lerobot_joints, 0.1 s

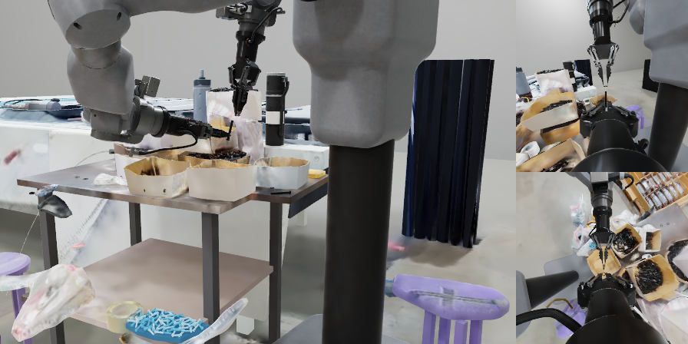R joints -95 -79 66 122 121 -30 -10, 325 -1 202, 5 19 -98, 97 -26 0, 11. L joints 3 -33 60 -92 -56 -25 60, 336 28 148, -25 -94 -22, -96 27 -7, 5. Camera -430 880 285, 60 -77 -20, -79 -62 0
{"right_j1.pos": -95.3, "right_j2.pos": -78.7, "right_j3.pos": 65.7, "right_j4.pos": 122.3, "right_j5.pos": 120.6, "right_j6.pos": -29.9, "right_j7.pos": -10.1, "right_grip.pos": 12, "left_j1.pos": 2.7, "left_j2.pos": -32.6, "left_j3.pos": 60.3, "left_j4.pos": -92.1, "left_j5.pos": -56.1, "left_j6.pos": -24.8, "left_j7.pos": 60.0, "left_grip.pos": 6}

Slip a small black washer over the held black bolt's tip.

{"right_j1.pos": -96.6, "right_j2.pos": -80.4, "right_j3.pos": 66.7, "right_j4.pos": 120.9, "right_j5.pos": 122.0, "right_j6.pos": -29.7, "right_j7.pos": -9.1, "right_grip.pos": 6, "left_j1.pos": 2.7, "left_j2.pos": -32.6, "left_j3.pos": 60.3, "left_j4.pos": -92.1, "left_j5.pos": -56.1, "left_j6.pos": -24.8, "left_j7.pos": 60.0, "left_grip.pos": 0}
